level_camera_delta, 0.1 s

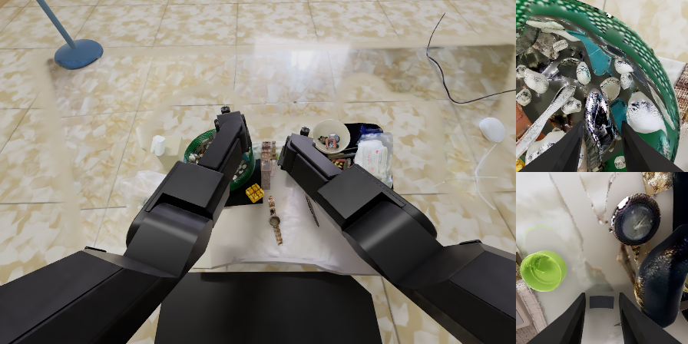R 117 653 385, 6 98 16, 95 0 -32, 33. L -79 602 422, -5 98 20, 97 0 25, 38. Base. Camera 666, 0 87 50, 100 0 0

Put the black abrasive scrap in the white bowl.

R500500501500500500495 L500500500500500500495
